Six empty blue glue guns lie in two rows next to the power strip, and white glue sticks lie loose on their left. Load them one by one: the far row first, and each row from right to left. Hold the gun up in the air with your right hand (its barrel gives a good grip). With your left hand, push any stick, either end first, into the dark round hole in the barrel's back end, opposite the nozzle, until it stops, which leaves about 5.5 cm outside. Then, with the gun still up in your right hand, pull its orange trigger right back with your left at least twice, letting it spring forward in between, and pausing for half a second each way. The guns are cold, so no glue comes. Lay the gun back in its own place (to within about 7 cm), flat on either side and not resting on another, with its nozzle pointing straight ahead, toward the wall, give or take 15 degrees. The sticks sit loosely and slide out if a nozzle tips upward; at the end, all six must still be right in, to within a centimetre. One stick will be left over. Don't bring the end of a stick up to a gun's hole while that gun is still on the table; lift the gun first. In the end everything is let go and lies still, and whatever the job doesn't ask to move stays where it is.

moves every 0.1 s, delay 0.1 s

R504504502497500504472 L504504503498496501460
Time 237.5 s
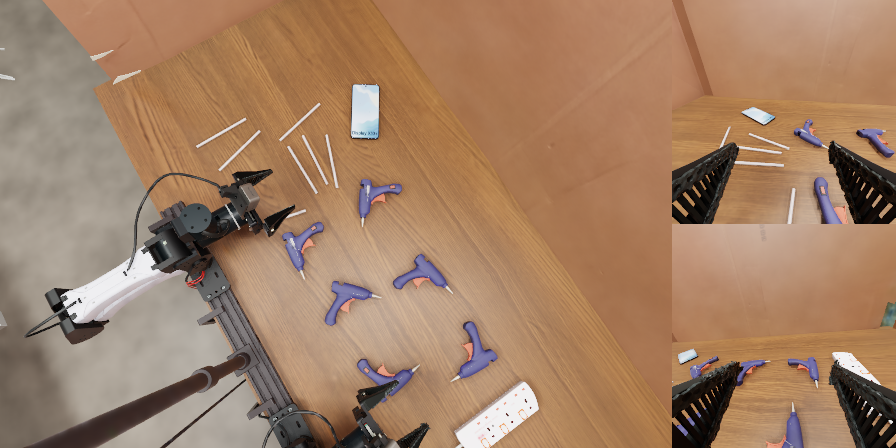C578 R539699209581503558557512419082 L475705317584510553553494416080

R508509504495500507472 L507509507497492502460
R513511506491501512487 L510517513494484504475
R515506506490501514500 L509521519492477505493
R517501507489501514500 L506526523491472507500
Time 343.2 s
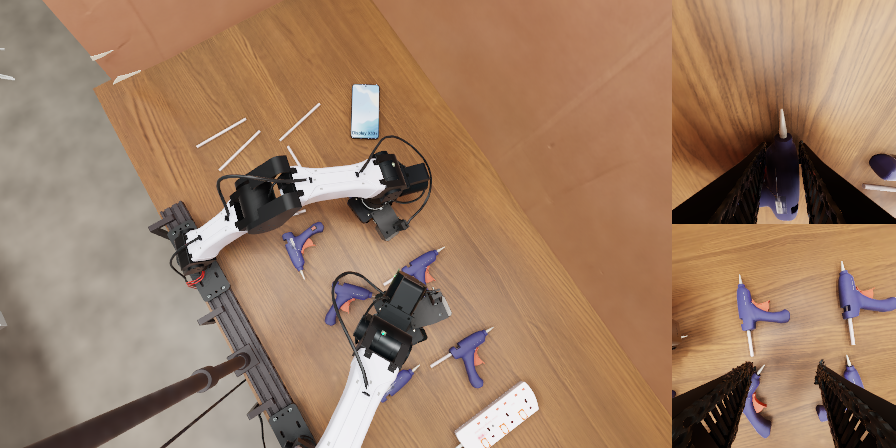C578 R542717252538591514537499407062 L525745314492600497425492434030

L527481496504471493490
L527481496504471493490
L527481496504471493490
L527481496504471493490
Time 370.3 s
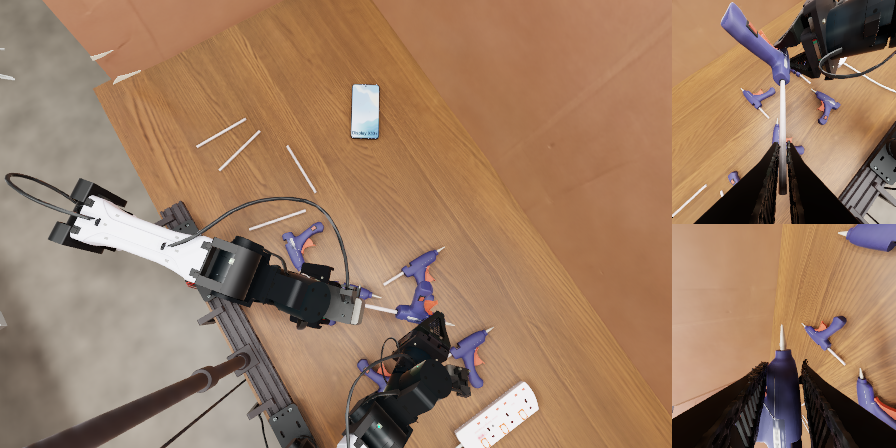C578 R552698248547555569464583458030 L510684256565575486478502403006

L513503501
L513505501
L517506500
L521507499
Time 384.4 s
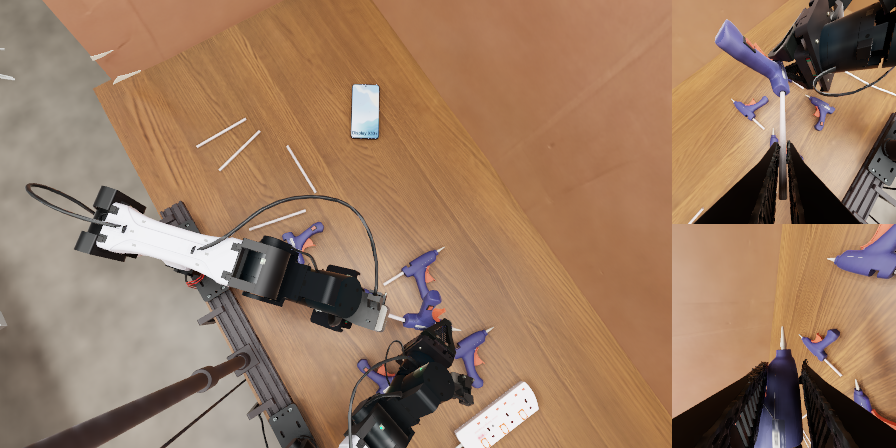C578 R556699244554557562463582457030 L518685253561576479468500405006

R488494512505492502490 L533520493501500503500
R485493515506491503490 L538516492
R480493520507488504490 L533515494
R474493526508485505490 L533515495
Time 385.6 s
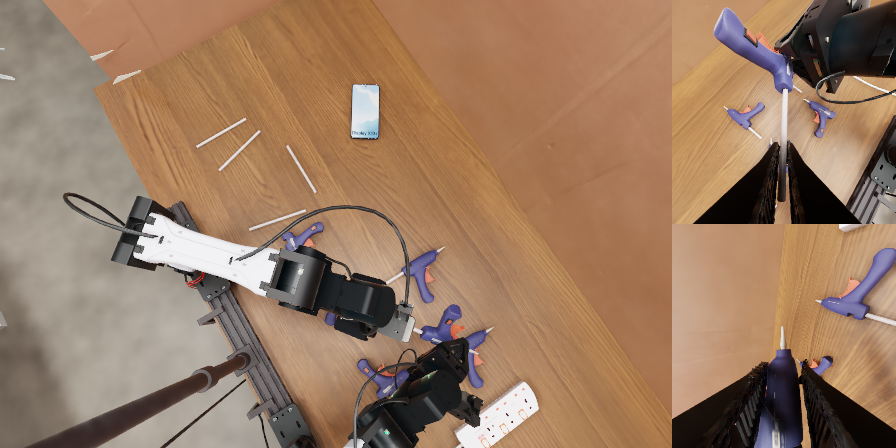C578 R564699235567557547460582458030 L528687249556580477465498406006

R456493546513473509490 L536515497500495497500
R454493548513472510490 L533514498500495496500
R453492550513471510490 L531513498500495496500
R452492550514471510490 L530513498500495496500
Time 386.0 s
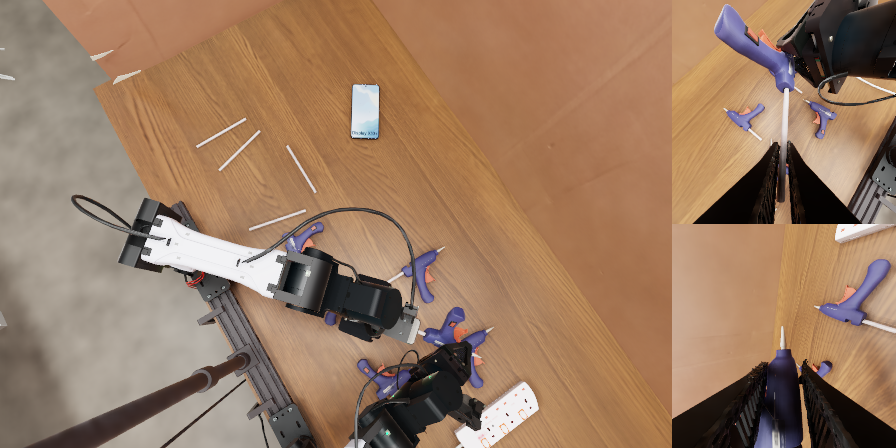C578 R565700234568557545460581458030 L529688249555580478464499407007

R452492550514471510490 L530513498500496496500
R452492551514471510490 L530513498499496496500
R452492551514471510490 L530512498499496496500
R452492551514470510490 L530513499500495496500
R452492551514470510490 L529513499500495496500
R452492551514470510490 L529513499500495496500
R452492551514471510490 L529513499500495496500
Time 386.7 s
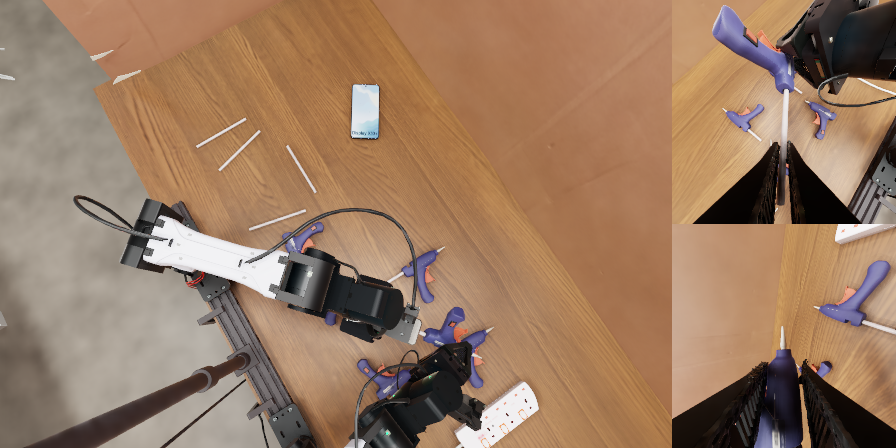C578 R565700234568557545461581457030 L530688249555580477464498407007

R452492550514471511490 L528514499500495496500
R453492550514472511490 L527515500500495497500
R455492548514473510490 L525515501500495497500
R457492545514474510490 L524515501501495498500
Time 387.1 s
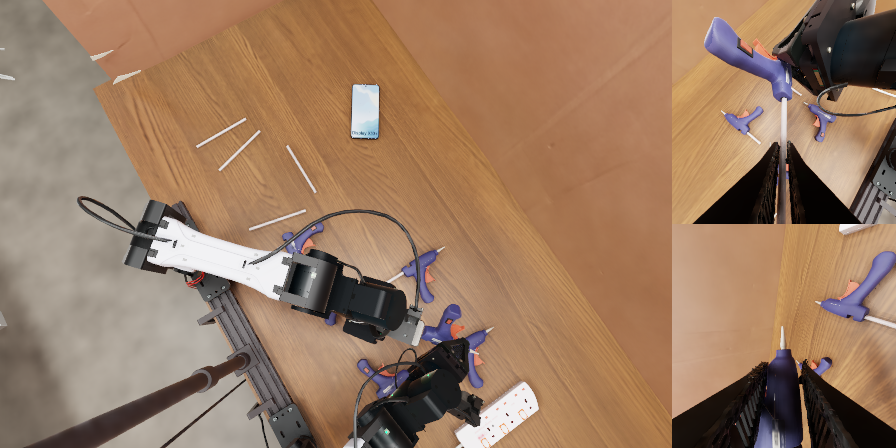C578 R559700241560557556463582456030 L534688247559577475464498407005

R459491542513476509490 L523514502501495498500
R488493511507493505490 L503521508503495505508
R510495493502505500490 L501511507502495502500
R511495494501505498490 L501511508503496502500
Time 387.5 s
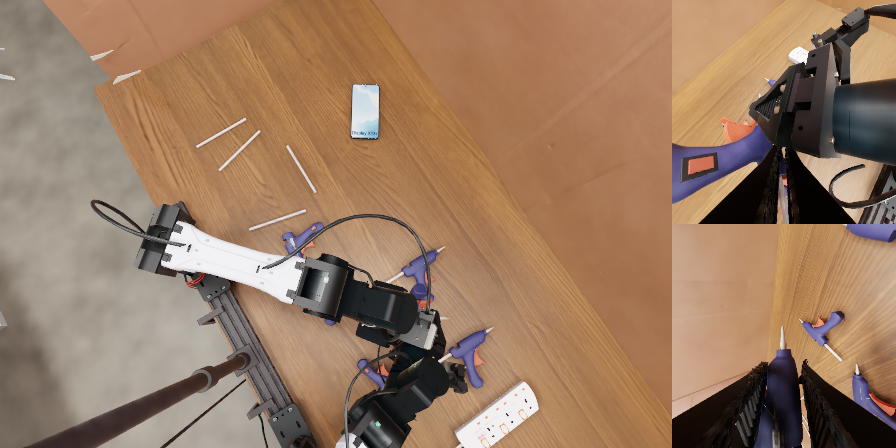C578 R550699249543556571464582456030 L537689246560576475464497407002

R511496494500505497490 L500500500500500500508
R510496494500505497490
R510497494499505497490
R509498494499505498490 L499501500500500501508
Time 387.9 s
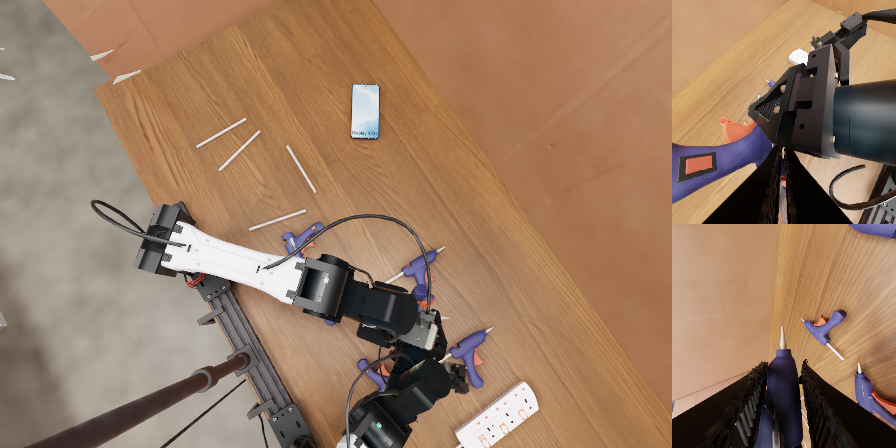C578 R550698249543556571464583457030 L538689246560576475465497407001

R508498495499505498490
R507498495499504498490
R506498496499504498490
R505498497499503498490
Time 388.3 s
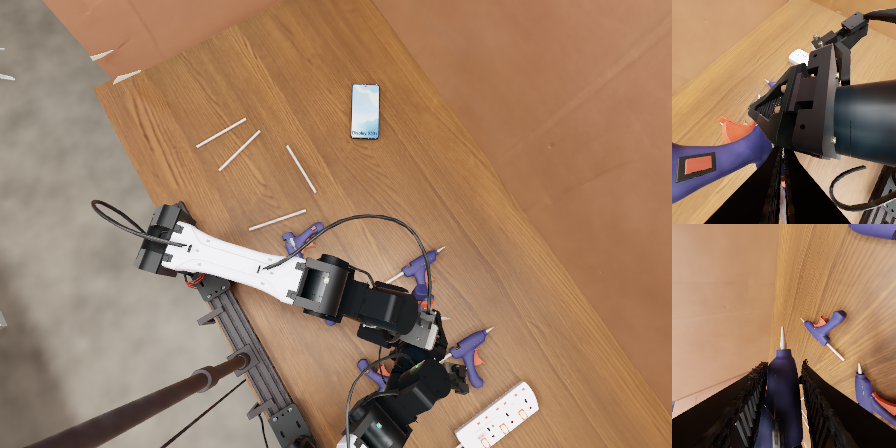C578 R550698249544556571464583457030 L538689246560576475465497407000

R505498497499503498490
R504499498 L498501501
R503499498 L498501501
R502499499 L498501501
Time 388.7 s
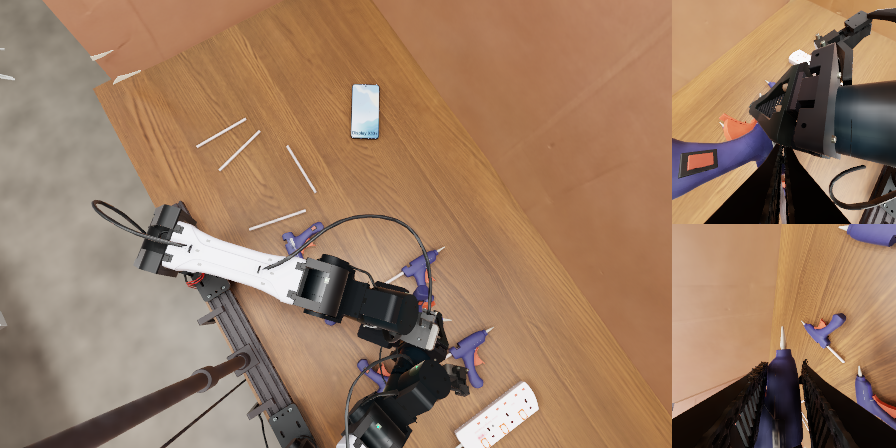C578 R551698249546555569464583457030 L538689246560576475465497406000

R502499499 L498501501
L498501501
L498501501
hold
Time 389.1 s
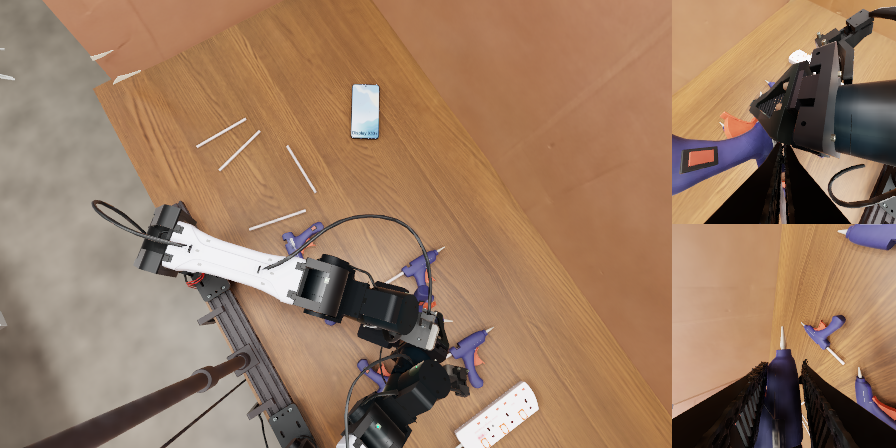C578 R551698248547555569464583457030 L538689246560576475465497406000

L495505509501495499540
L491509517501491499540
R499499502 L485514528503483498525
R496500504501497501490 L483516537504476498505
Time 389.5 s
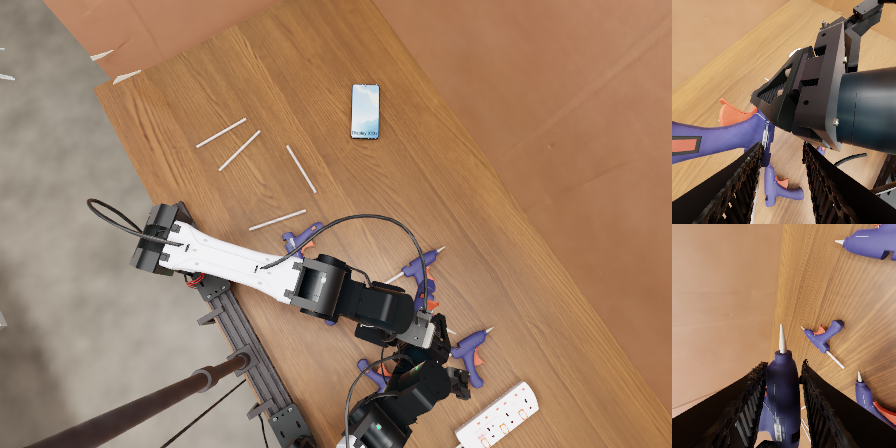C578 R552698247549556567464583457031 L536690247562575476468496405041

R496499504501497501490 L481521545506471499500
R497500503501498501490 L482523548506468499500
R498501503 L484513541504470494500
R499501502 L483502537502471491500
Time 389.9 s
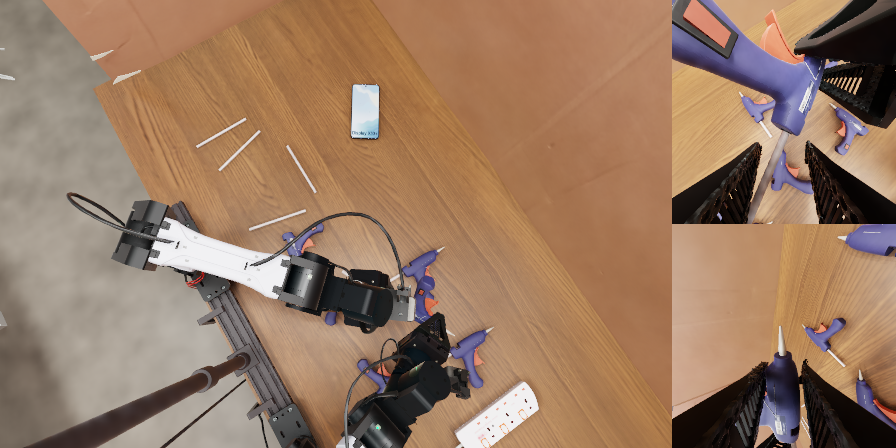C578 R552697248548555569465584458030 L529701260563578501496504400043

L482500536502471491500
L482501534502471491500
R501502500 L481504536503471491500
R503502498 L480509546504466492500
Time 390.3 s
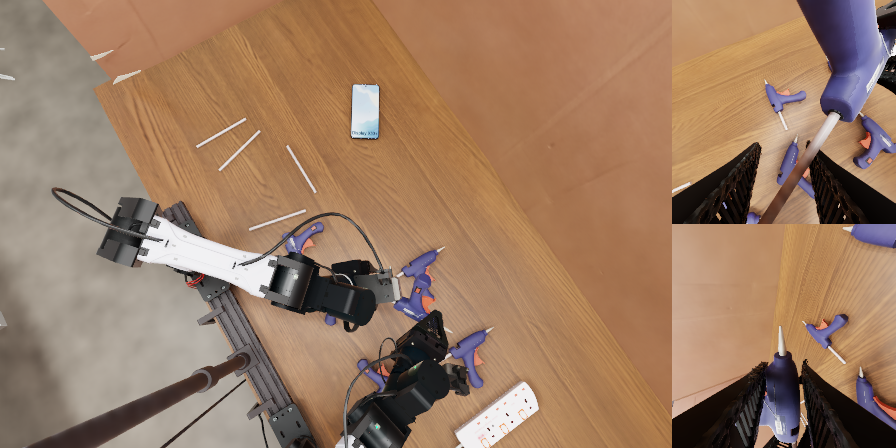C578 R550697250545554571467584456030 L524703266565575514516505401044

R505502496500504502490 L478513555505462493500
R508501493500506502490 L476516565507457494500
R510499491501507502490 L474518574509453493500
R512497489501509502490 L477514573510456494500
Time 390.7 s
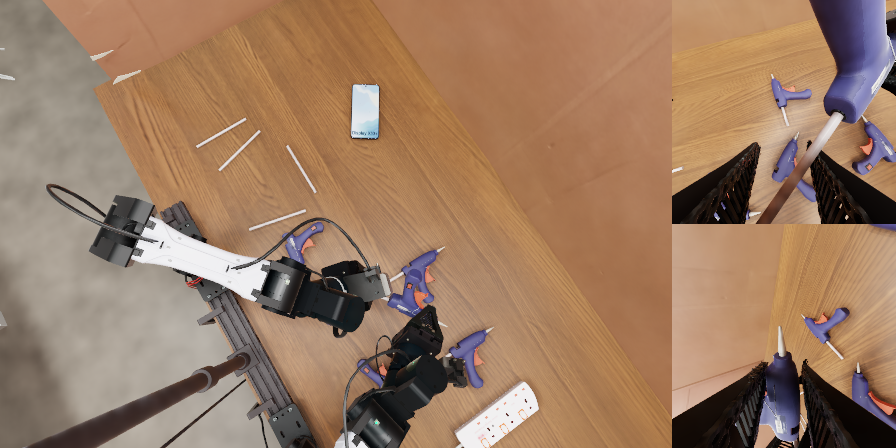C578 R548699252540556573470583453030 L521706266565574518527500404046

R514496488502511502490 L480511573512459495500
R515494487502512502490 L482509572513462495500
R516494486502513502490 L483508572514463495500
R516494486502513502490 L483508572514464495500
